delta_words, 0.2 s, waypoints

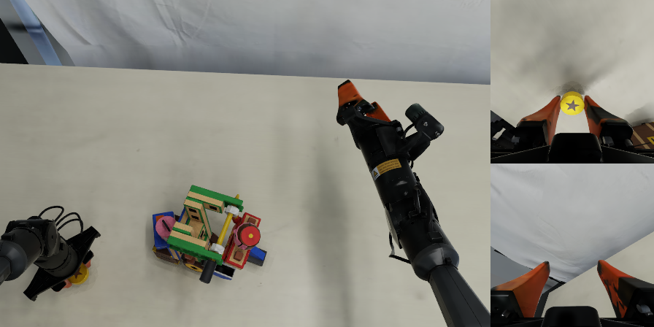R 192 667 462, -20 10 98, 65 76 6, 87. L -339 956 252, -1 100 3, 64 -1 77, 42. Camera 989, 0 89 46, 100 0 0

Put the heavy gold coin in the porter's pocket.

R right 6 down 5 away 5 tipnear 4 cw 3 tipleft 7 open 1 L right 2 up 20 away 35 tipaway 7 cw 1 tipleft 1 close 42
